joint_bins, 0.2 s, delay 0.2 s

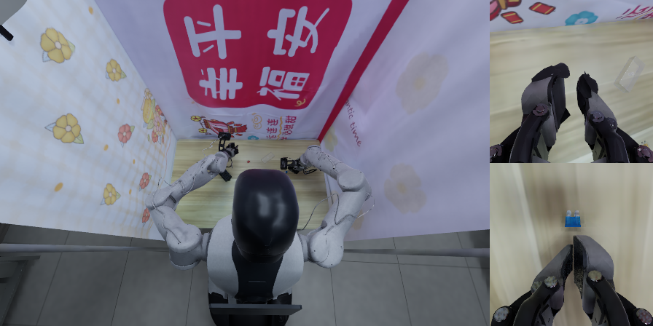R joints 15 -53 -52 -70 -28 -42 10, 468 -252 49, 2 33 -94, 100 -8 -1, 0. L joints 34 -51 -24 -94 7 30 -22, 565 98 170, 71 -38 -60, -23 -92 31, 8. Camera -7 28 1303, 38 1 -92, 1 -100 -1

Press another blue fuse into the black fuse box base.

122 123 129 132 129 131 127 59 128 128 128 128 128 128 128 14
